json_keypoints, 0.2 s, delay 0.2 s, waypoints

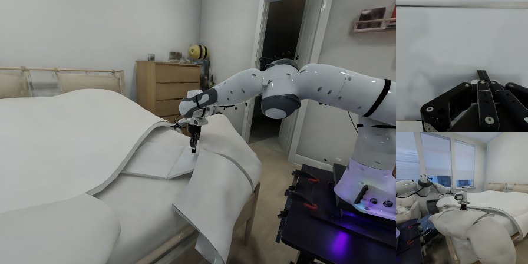R 740 -52 103, -5 1 -100, 37 -93 -3, 0. Camera 200 809 561, 49 -81 -32, -85 -53 6
{"arm": {"points": [745.3, -53.2, 223.2, 736.0, -42.5, 103.6, 743.7, -61.5, 103.0]}}

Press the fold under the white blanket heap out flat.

{"arm": {"points": [739.7, -61.5, 196.5, 731.5, -53.5, 76.6, 739.1, -72.0, 76.5]}}
